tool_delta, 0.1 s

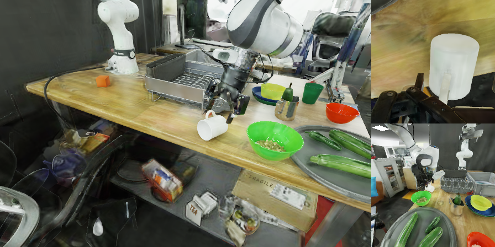R 113 330 568, -28 95 -10, 60 10 -79, 88. Camera 407, 1 54 84, 100 -2 0

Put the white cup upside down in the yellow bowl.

R522495530504497498500
